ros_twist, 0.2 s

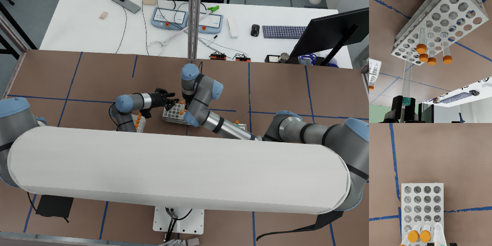R 487 -11 226, -1 0 -100, -99 11 1, 21. L 505 68 272, 47 -69 -54, 83 56 0, 36. Camera -151 -27 1394, 42 3 -91, 7 -100 0

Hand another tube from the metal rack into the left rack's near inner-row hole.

right_twist: {linear: {x: 0.000, y: 0.000, z: 0.000}, angular: {x: 0.00, y: 0.00, z: 0.00}}
right_gripper: {position: 0.000}
left_twist: {linear: {x: 0.000, y: 0.000, z: 0.000}, angular: {x: 0.00, y: 0.00, z: 0.00}}
left_gripper: {position: 0.036}
